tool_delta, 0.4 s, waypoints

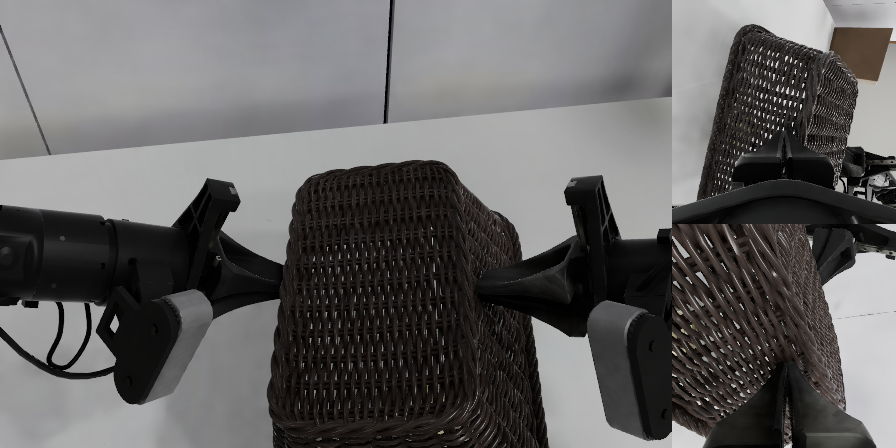R 112 430 314, -83 45 32, -30 -85 42, 0. L -46 457 338, 82 51 26, 45 -86 25, 0. Camera 613, 0 76 65, 100 0 0

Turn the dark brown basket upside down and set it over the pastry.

R511492491499502482500 L467524506493491520500
